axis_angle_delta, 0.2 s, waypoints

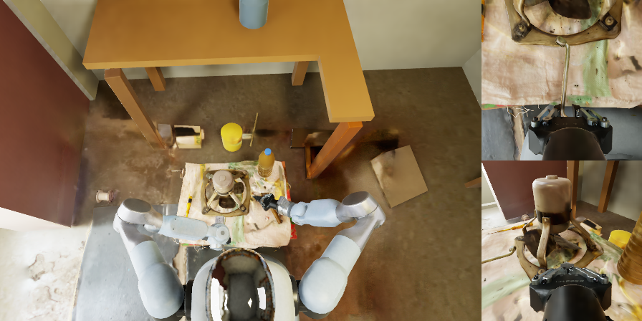R 444 -78 87, 45 70 -56, 84 -54 0, 0. L 222 94 45, 0 0 -100, -8 -100 0, 24. Camera 52 -8 1503, 39 -1 -92, -4 -100 -1

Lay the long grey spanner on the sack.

right position: 0.0 0.0 0.0; rotation: -0.09 0.55 0.83 0.1
left position: 0.6 0.1 -0.1; rotation: 0.00 0.00 -1.00 8.0; gripper: 0.0
